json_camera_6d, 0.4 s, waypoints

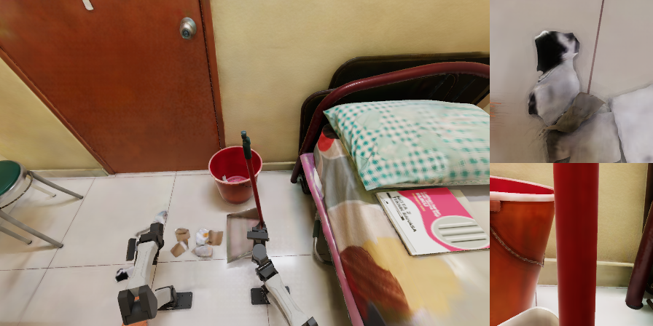R 88 314 1008, 13 -78 62, 98 1 -20, 17. L -488 489 1008, -65 58 49, -22 -76 61, 60. Camera 1209, 0 -63 -78
{"right": {"position": [0.088, 0.314, 1.008], "rotation": [-0.148, -0.630, -0.763, 0.980, 0.007, -0.196], "gripper": 0.017}, "left": {"position": [-0.488, 0.489, 1.008], "rotation": [-0.724, -0.289, -0.626, -0.222, -0.761, 0.609], "gripper": 0.060}}

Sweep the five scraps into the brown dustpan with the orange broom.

{"right": {"position": [0.092, 0.320, 1.017], "rotation": [-0.158, -0.646, -0.747, 0.976, 0.015, -0.219], "gripper": 0.000}, "left": {"position": [-0.522, 0.510, 0.943], "rotation": [-0.684, -0.231, -0.692, -0.347, -0.731, 0.588], "gripper": 0.060}}
